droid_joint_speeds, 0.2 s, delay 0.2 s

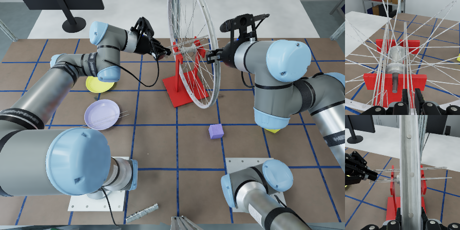R joints 106 -126 118 -135 -87 -3, 358 -116 491, 72 26 -64, 35 -94 0, 24. L joints -88 -83 -117 -42 39 56, 497 50 363, 30 -77 -56, -93 -36 1, 13. Camera -114 24 942, 46 0 -89, 0 -100 0

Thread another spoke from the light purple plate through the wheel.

[0.00, 0.00, 0.00, 0.00, 0.00, 0.00, 1.00, 0.00, 0.00, 0.00, 0.00, 0.00, 0.00, 0.85]
